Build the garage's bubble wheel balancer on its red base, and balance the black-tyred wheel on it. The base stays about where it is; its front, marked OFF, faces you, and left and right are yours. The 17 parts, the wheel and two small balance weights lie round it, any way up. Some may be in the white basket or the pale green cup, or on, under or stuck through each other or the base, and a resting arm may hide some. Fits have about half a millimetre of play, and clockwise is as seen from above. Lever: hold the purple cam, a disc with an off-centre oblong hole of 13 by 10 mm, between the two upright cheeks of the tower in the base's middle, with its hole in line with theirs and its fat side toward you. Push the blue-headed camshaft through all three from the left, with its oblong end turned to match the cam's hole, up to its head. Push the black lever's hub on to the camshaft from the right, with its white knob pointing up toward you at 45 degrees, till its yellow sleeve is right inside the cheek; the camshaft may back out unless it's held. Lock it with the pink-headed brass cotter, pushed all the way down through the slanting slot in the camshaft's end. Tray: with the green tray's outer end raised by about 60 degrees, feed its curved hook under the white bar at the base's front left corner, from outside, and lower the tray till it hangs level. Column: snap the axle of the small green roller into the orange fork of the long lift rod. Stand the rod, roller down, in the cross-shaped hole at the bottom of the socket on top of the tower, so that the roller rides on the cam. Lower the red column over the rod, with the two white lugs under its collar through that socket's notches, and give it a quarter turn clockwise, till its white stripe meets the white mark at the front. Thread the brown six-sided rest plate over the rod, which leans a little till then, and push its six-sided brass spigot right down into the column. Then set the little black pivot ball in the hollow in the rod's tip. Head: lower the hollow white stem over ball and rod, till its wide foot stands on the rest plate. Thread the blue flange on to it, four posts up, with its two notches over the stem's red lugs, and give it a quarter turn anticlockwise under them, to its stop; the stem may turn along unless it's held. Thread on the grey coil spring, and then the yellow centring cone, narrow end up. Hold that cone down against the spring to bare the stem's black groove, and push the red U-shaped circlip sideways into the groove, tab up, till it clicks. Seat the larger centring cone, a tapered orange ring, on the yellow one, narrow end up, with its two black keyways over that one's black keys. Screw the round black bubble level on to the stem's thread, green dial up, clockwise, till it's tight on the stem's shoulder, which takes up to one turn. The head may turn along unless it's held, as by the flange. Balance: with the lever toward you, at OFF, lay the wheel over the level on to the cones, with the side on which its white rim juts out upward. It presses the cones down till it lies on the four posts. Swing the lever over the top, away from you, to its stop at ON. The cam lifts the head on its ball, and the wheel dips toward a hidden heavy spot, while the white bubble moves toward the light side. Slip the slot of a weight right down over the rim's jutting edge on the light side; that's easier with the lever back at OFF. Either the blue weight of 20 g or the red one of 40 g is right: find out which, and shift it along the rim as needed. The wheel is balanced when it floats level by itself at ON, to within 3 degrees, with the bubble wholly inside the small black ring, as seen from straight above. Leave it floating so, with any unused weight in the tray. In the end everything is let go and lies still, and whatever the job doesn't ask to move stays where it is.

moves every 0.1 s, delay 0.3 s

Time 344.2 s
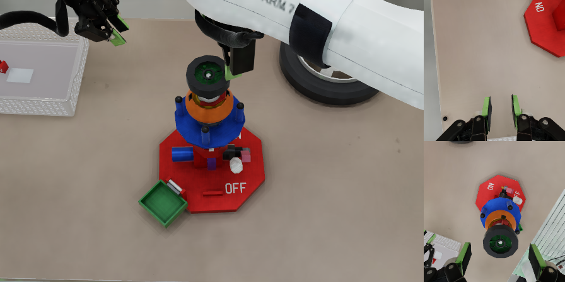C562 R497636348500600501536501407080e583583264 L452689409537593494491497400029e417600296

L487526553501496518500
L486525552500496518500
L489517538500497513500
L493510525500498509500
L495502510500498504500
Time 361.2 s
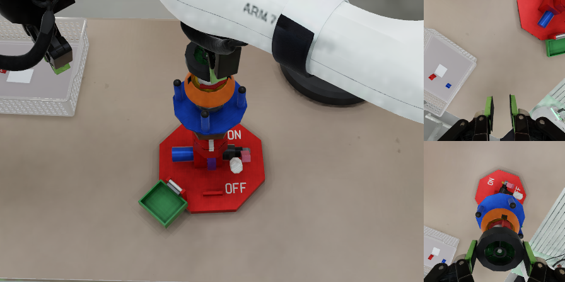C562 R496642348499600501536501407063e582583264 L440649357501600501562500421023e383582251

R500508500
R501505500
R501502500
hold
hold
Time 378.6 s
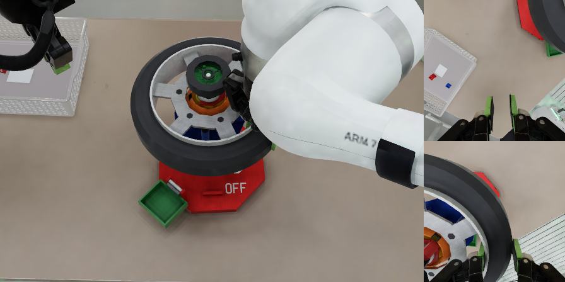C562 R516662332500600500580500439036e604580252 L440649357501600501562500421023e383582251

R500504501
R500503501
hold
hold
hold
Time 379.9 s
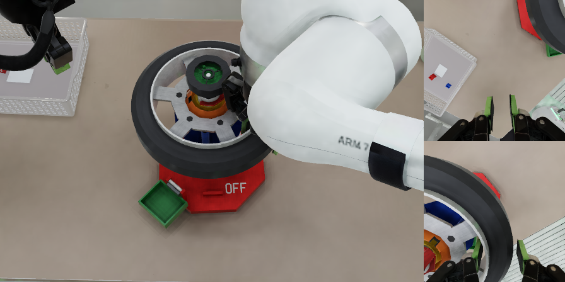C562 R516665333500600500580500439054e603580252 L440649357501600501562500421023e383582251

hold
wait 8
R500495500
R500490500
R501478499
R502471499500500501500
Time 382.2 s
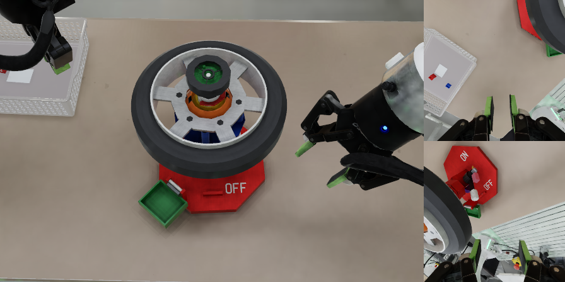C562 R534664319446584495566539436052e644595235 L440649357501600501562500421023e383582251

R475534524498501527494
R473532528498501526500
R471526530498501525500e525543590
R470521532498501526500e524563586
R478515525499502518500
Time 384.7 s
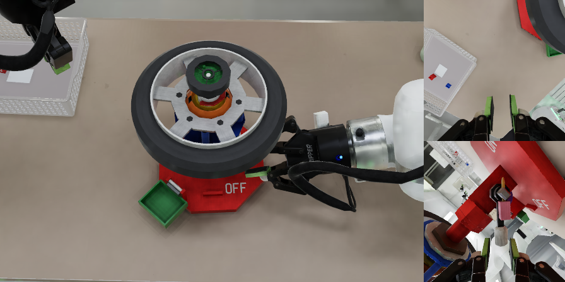C562 R507692337403524495521566428028e662630291 L440649357501600501562500421023e383582251

R499492512478505499500
R498493513478505499500
R497494513478505499500
R497495515478505499500
R497496516478506498500
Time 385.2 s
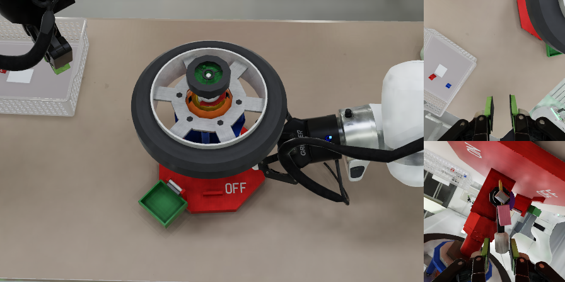C562 R506689342403524495513533407028e657625294 L440649357501600501562500421023e383582251

R497498516478506498500
R497500516477506499500
R498501516477505499500
R498502516478505499500
R498504516478505498500
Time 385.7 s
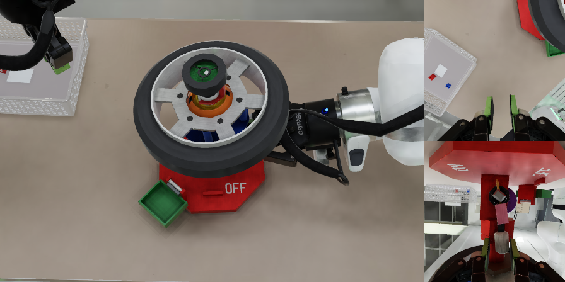C562 R506688349403524495504495400028e651619295 L440649357501600501562500421023e383582251

R498505515478506499500
R498507515478506499500
R498508514478506498500
R498509514478505498500
R498510513478505498500
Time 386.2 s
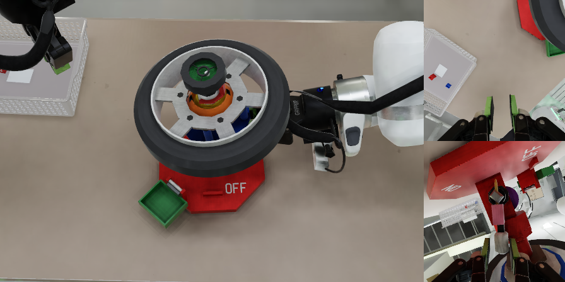C562 R505690357403524495492450414028e644614298 L440649357501600501562500421023e383582251

R498511512478505499500
R499512511478506499500
R499513510478506498500
R498513509478505498500
R498510506484503499500
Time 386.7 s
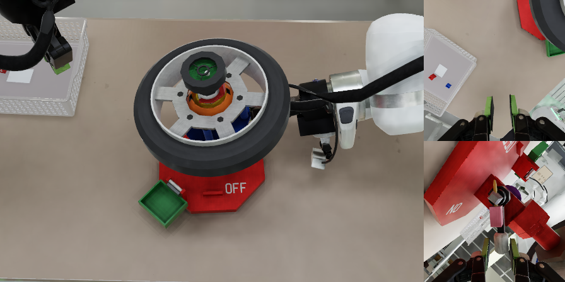C562 R505695362403524495483420443028e639613301 L440649357501600501562500421023e383582251

R499508505489503500500
R500502501497501500500
R500498500504499500500
R500497499505499500500
R500498499504499500500
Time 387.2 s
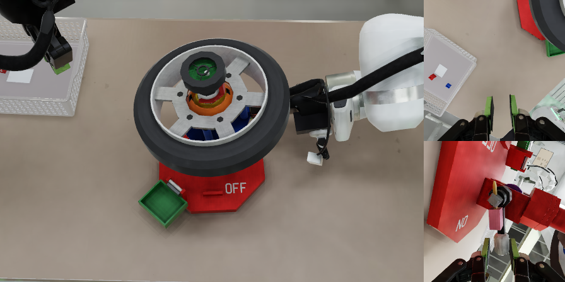C562 R505699364403524494480410460028e636614303 L440649357501600501562500421023e383582251

hold
hold
hold
hold
R500498499503500500500
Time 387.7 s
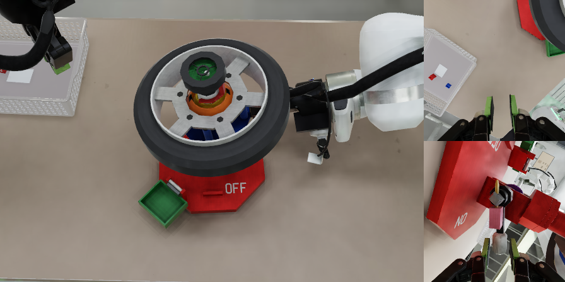C562 R505698364403524494480412456028e637613303 L440649357501600501562500421023e383582251

R500497498506499501500
R501493495512497501500
R501491493518495502500
R501489491521495501500
R501489490521495502500
R501490489521495502500
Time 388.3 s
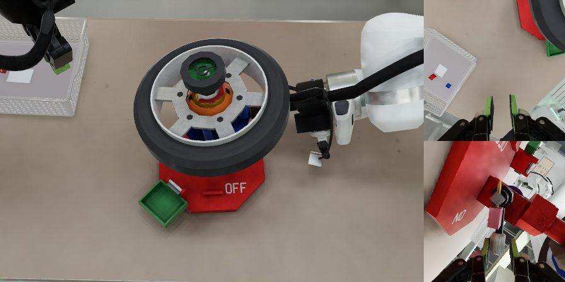C562 R505695363403525494484422440028e638613302 L440649357501600501562500421023e383582251

R501491488521495502500
R500492488521495501500
R500493487521495501500
R501494487521495502500
R501495486521495502500
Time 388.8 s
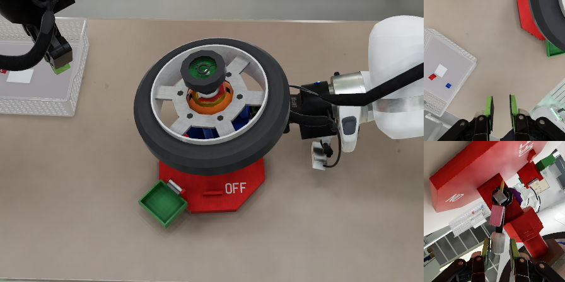C562 R505691357403525495492452413028e644614298 L440649357501600501562500421023e383582251

R502497486521495502500
R501498486521495501500
R501499486521495502500
R501499487522495502500
R502501487522495502500
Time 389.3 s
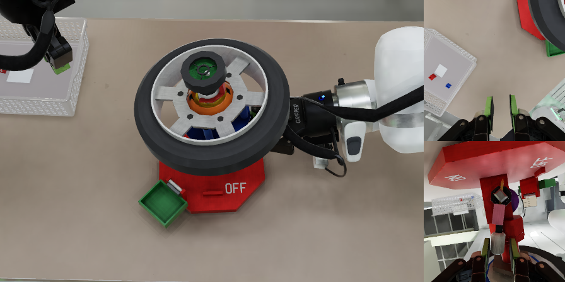C562 R505688350403525495504494400028e650618295 L440649357501600501562500421023e383582251

R502502487521495501500
R501503486521495501500
R501504487521495501500
R501506488521495502500
R501506489521495502500
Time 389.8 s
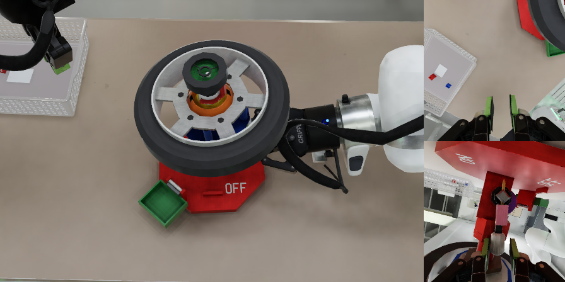C562 R506689343403525495513531406028e656624294 L440649357501600501562500421023e383582251

R501508489520495502500
R501509489520495501500
R501506493514496501500
R501504496508498501500
R501502499504499501500
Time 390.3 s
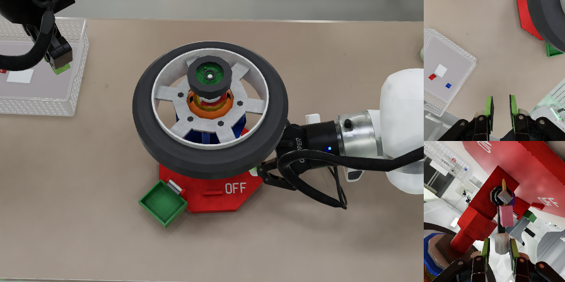C562 R506692337403524495521567429028e660631294 L440649357501600501562500421023e383582251

hold
hold
hold
hold
hold
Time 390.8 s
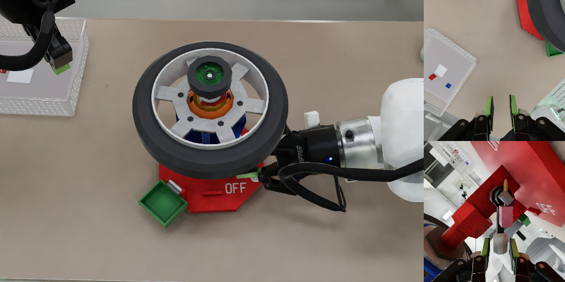C562 R506693336403524494521571433028e661634294 L440649357501600501562500421023e382582251

hold
L495505503501499499510
L490510507502497498510
L477522515505493497507
L469530520507490496500
L464536524509489495500
L464536524509489494500
L465535524509489495500
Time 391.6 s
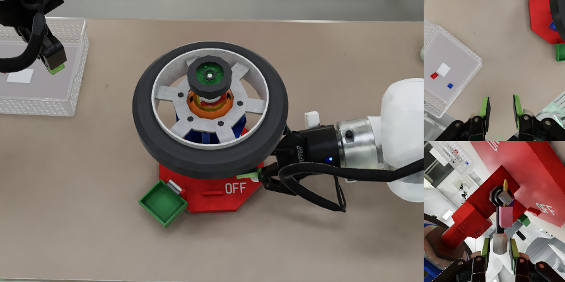C562 R506693336403524494521571433028e661634294 L429658364505600508571502429032e380582250

L464535524509489495500
L465535525509489495500
L465536526509489495500
L466535526509489495500
L466535526509490495500
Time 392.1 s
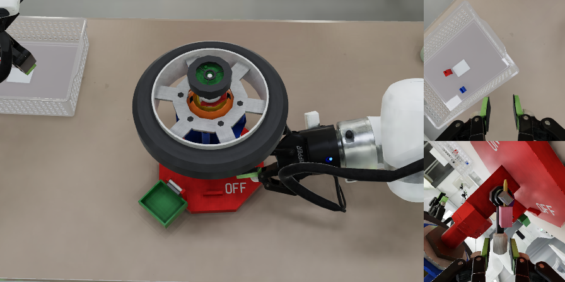C562 R506693336403524494521571433028e661634294 L411675376511596524583504445032e379582250

L466535526509490494500
L466535526509489494500
L470532524508490495500
L484519515505495497500
L491513511503497497500
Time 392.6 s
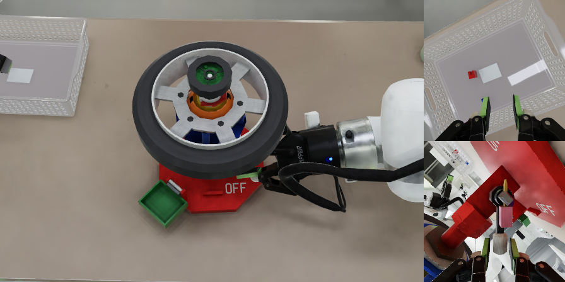C562 R506693336403524494521571433028e661634294 L390695391513589543594502467032e385582262

L487511511503496497500
L483515511504496499500
L491513511504496499500
L496506506502498499500
L496501501
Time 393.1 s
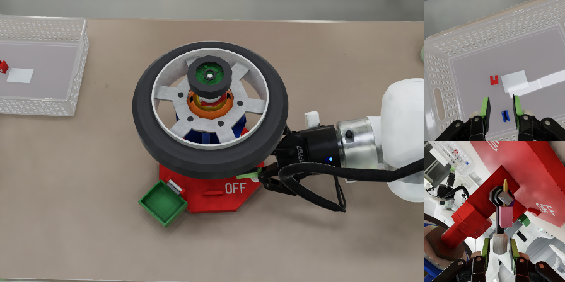C562 R506693336403524494521571433028e661634294 L383702396512586549597501474032e394584272

L500498499
hold
L501501498
hold
hold
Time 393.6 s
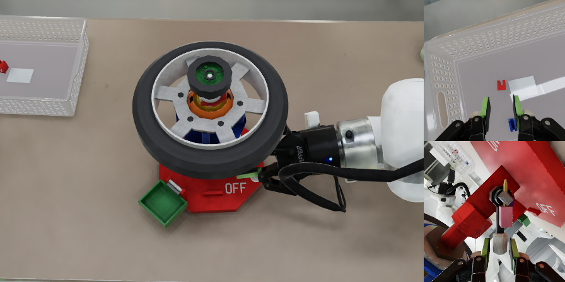C562 R506693336403524494521571433028e661634294 L382704398512585551597501476032e402585277

hold
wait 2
L500504502
L501508505
L502517510
L503521514500500501500
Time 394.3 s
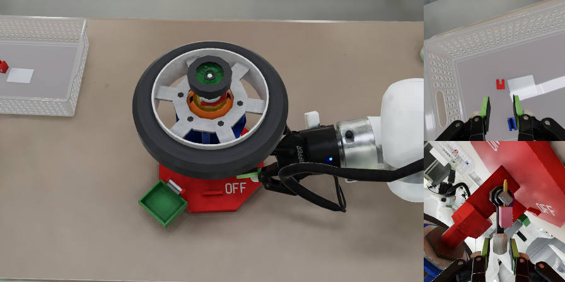C562 R506693336403524494521571433028e661634294 L382704398512585551597500476032e403586278

L502520514
L502516512
L500509508
L500506505
L501502503500500500467
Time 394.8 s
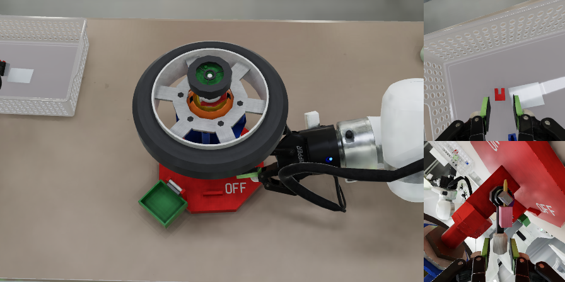C562 R506693336403524494521571433028e661634294 L383713403511586550597502476032e412591286

L500502502500500500467
L499502501500500500470
L499501501500500500479
L500501501500500500484
L500501501500500500484
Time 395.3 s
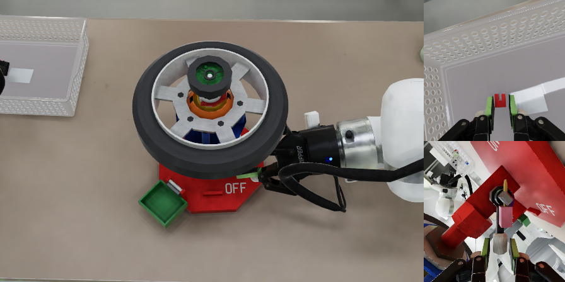C562 R506693336403524494521571433028e661634294 L383714404511586550597502476016e413592289

L500501501500500500484
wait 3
L500496500
L500490500
L500476500
L500465499
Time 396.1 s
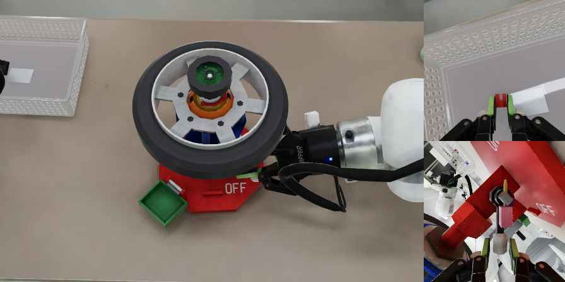C562 R506693336403524494521571433028e661634294 L383714404511586550597502476015e411591286

L501459493501502502490
L501462489501504504490
L503476490500503503490
L499488490498503503490
L499490490499504505490
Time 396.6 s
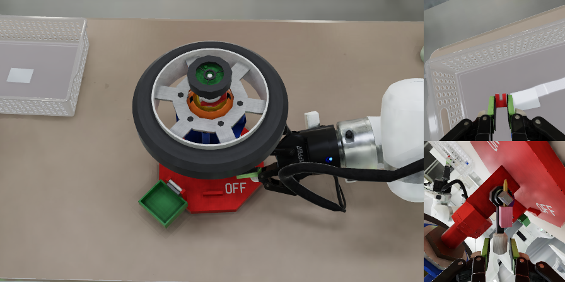C562 R506693336403524494521571433028e661634294 L384697403510585551596505472015e401586277

L506483489503506505490
L507475483504509507490
L505475482503508508490e480497465
L511469475503512513490
L519465467503517518490
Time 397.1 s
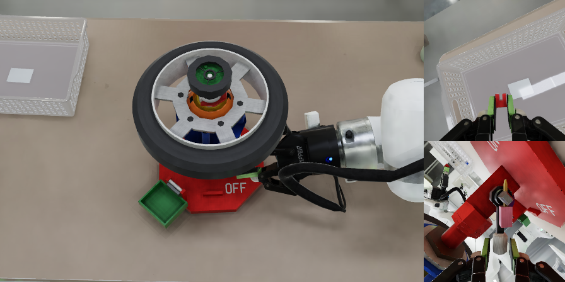C562 R506693336403524494521571433028e661634294 L384690398508585552592514463015e385583263

L525459460504518519490
L524462460504518519490
L533470463504519519490
L537472464505519519490
L539473465505519519490
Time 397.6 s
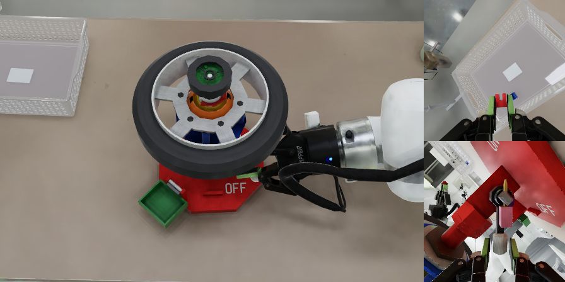C562 R506693336403524494521571433028e661634294 L396670380497583556563545437015e377585237

L540476465504519518490
L544480467504519518490
L546481469504519518490
L547484470505518519490
L548485471505518519490
